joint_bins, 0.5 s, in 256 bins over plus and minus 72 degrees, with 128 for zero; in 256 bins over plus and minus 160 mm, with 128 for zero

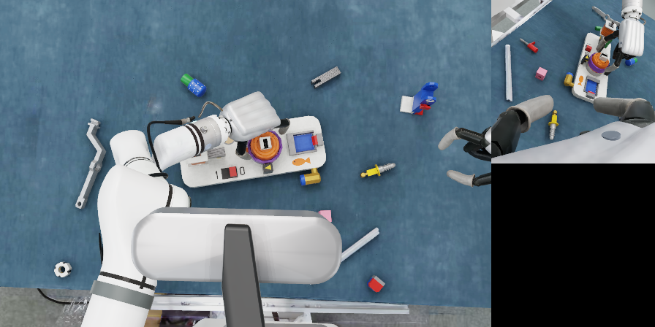R joints 35 -62 -23 -62 -99 98 54, 341 -299 267, -13 83 -55, 86 36 35, 39, tips -2 90 130, -16 123 152, -14 79 81, -30 80 71, -46 83 61. L joints -98 -106 57 -63 51 69 -35, 403 7 81, -40 -32 -86, 61 -79 1, 76, tips 3 74 139, 17 143 150, 18 80 82, 34 81 71, 54 79 71. Camera 199 41 1120, 15 0 -99, 1 -100 0

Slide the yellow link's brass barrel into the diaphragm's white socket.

136 129 126 103 134 105 96 82 128 129 127 128 126 128 128 128 128 128 128 128 128 128 128 117 147 133 105 137 138 125 219 128 128 128 128 128 128 128 128 128 128 128 128 128 128 128
